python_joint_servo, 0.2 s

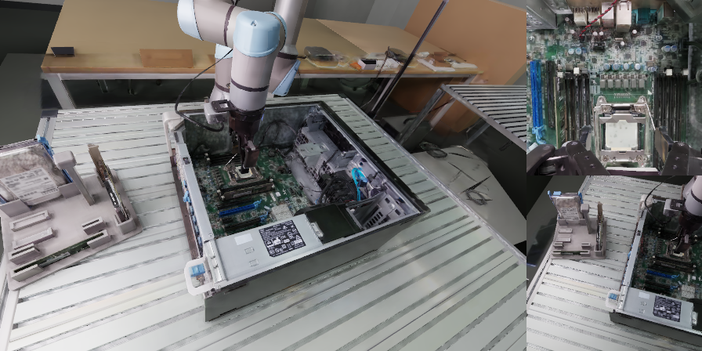R joints 53 -102 142 -131 -90 -126, 333 -82 77, 1 0 -100, -100 1 -1, 70. Camera 727 -264 500, -57 38 -73, 39 91 18
arm.servo_j([0.925, -1.779, 2.473, -2.278, -1.570, -2.203])
arm.gripper.move(0.070)

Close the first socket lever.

arm.servo_j([0.949, -1.757, 2.493, -2.319, -1.571, -2.179])
